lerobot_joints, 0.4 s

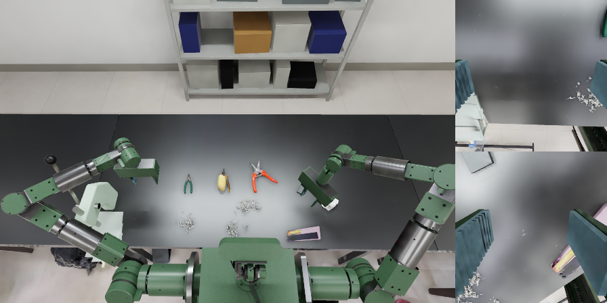R joints 46 69 -52 -106 137 54 100, 351 -284 101, -6 8 -99, -79 -61 0, 55. L joints -56 39 40 -118 -122 83 -55, 391 420 182, 0 1 -100, 4 -100 -1, 86. Camera -89 38 1206, 52 3 -85, 2 -100 -2
{"right_j1.pos": 45.7, "right_j2.pos": 69.0, "right_j3.pos": -52.5, "right_j4.pos": -106.0, "right_j5.pos": 137.4, "right_j6.pos": 54.3, "right_j7.pos": 99.8, "right_grip.pos": 64, "left_j1.pos": -56.4, "left_j2.pos": 38.9, "left_j3.pos": 39.6, "left_j4.pos": -118.0, "left_j5.pos": -122.2, "left_j6.pos": 83.4, "left_j7.pos": -54.9, "left_grip.pos": 100}

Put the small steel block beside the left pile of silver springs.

{"right_j1.pos": 31.7, "right_j2.pos": 68.0, "right_j3.pos": -48.2, "right_j4.pos": -88.9, "right_j5.pos": 135.8, "right_j6.pos": 62.3, "right_j7.pos": 76.1, "right_grip.pos": 63, "left_j1.pos": -56.4, "left_j2.pos": 38.9, "left_j3.pos": 39.6, "left_j4.pos": -118.0, "left_j5.pos": -122.2, "left_j6.pos": 83.4, "left_j7.pos": -54.9, "left_grip.pos": 100}
